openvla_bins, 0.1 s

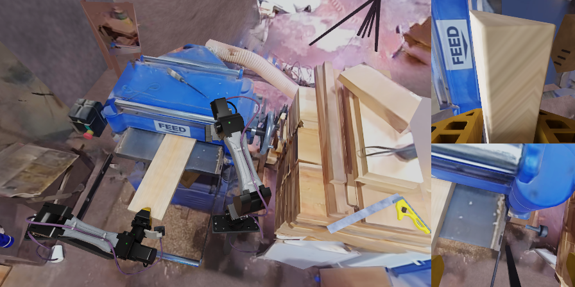R 32 -32 997, -1 10 100, 100 -3 1, 93. L -282 293 1046, 25 -64 73, -9 74 67, 33. Camera 1894, 2 -54 -84

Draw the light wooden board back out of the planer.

128 128 128 128 128 128 255 128 128 128 128 128 127 75
